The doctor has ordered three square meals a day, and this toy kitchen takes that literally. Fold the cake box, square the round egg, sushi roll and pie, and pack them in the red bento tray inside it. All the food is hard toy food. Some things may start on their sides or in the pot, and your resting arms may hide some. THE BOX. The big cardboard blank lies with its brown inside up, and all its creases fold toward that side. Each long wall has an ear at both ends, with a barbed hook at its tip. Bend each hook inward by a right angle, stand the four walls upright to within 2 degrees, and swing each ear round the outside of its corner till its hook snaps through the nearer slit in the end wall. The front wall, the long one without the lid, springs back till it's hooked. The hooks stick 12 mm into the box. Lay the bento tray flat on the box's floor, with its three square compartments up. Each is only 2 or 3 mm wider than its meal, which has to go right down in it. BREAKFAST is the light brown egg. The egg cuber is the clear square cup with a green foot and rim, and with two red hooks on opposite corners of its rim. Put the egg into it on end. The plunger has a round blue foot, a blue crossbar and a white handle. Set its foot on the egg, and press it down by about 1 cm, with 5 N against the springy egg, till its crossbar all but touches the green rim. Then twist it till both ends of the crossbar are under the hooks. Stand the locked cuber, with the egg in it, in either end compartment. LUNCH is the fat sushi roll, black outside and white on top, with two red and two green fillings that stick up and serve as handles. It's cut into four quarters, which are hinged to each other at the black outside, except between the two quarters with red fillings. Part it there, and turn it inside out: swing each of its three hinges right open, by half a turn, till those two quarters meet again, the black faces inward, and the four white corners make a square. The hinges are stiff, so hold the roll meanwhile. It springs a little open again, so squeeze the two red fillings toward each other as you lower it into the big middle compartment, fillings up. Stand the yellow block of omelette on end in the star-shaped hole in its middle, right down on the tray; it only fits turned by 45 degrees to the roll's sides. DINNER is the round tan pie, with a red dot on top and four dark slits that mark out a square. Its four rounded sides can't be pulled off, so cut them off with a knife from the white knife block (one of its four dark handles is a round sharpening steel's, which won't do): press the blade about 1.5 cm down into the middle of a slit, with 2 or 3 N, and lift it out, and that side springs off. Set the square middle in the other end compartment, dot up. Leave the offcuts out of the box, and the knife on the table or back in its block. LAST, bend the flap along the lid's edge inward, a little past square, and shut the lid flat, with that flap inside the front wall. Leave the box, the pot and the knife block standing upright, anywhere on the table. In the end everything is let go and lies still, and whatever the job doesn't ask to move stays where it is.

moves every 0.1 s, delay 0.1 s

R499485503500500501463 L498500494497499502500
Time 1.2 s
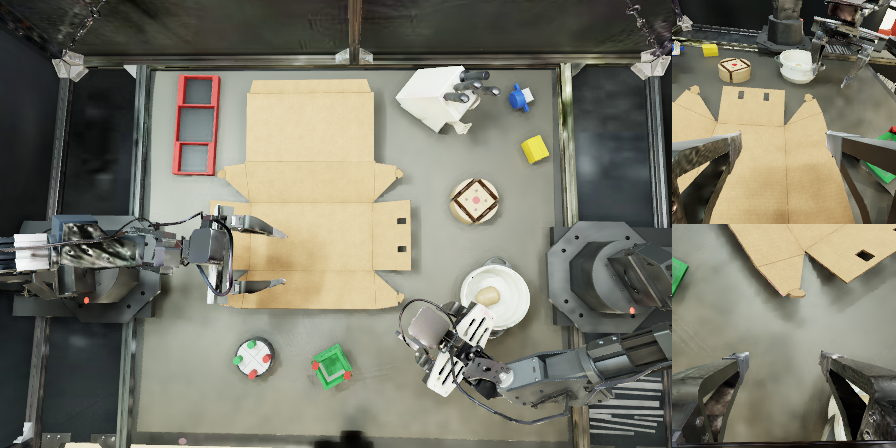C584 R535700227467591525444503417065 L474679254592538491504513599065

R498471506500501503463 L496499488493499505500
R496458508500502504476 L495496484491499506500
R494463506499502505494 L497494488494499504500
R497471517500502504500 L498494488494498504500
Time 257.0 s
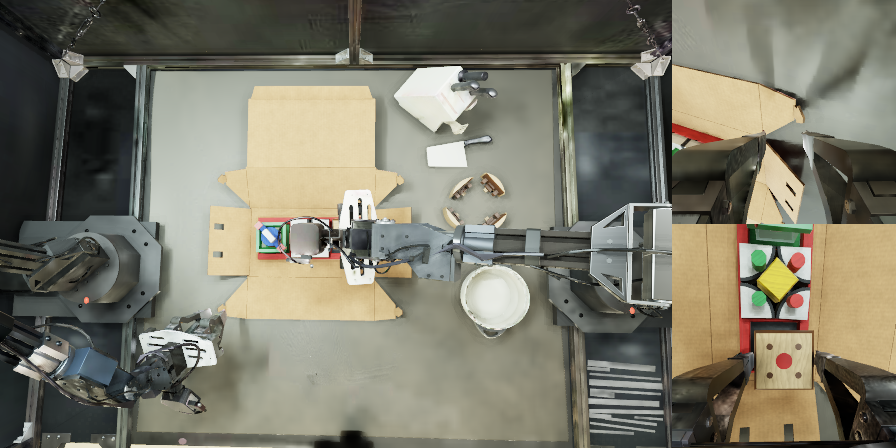C584 R498701268475596514501515401056 L438705231530588538594466503027

R501510498
R501510498
R502508498
R503505498
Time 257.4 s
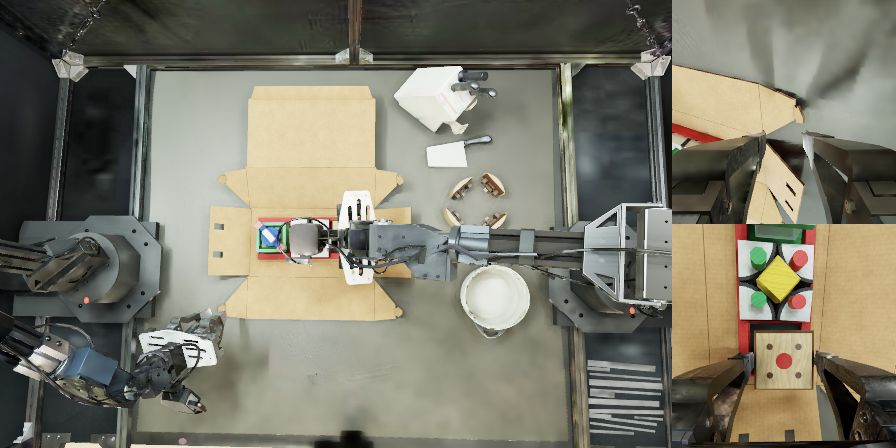C584 R498703268476596514501515401056 L438705231530588538594466503027

R503503498
R503503498
R502503498
R503503499
R503502498
R502503498
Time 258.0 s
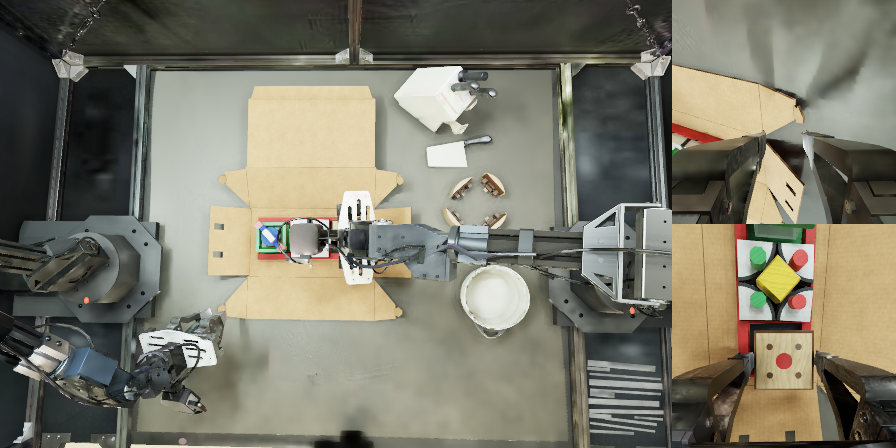C584 R498703268476596514501515401056 L438705231530588538594466503027

R501502498
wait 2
R496498498500500501490
R490496496
R489495494
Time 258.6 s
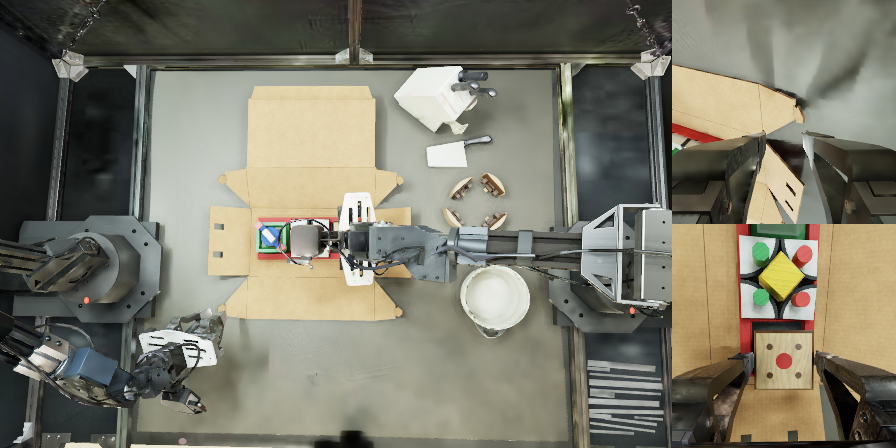C584 R498704267477596514501515401056 L438705231530588538594466503027

R490495494
R493496497
R495497499
R498499500
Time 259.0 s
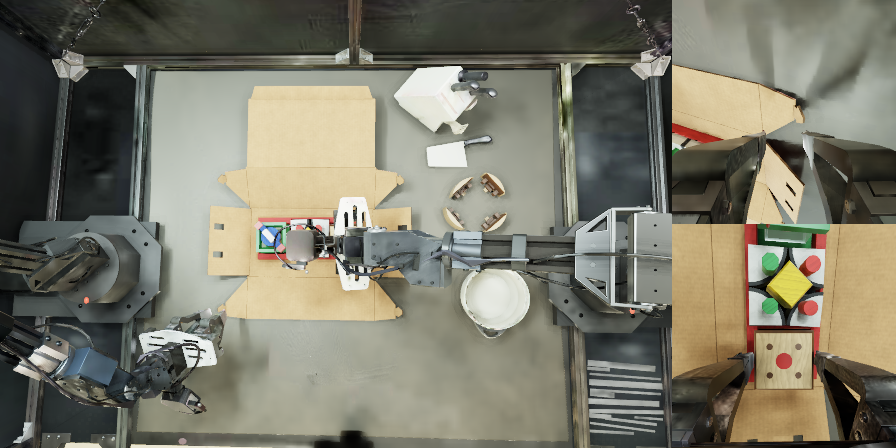C584 R497704266477596514501515401056 L438705231530588538594466503027

R500503500500500500490
R500504500
R501504500
R500499500497500504490
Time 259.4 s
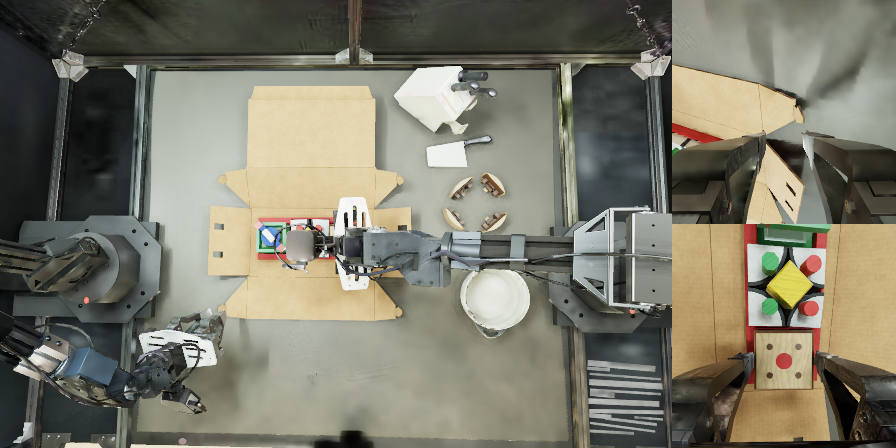C584 R497705266476596514501515401056 L438705231530588538594466503027

R500496502495500508490
R501496503493501509490
R501496504492501510490
R500498503493500508490
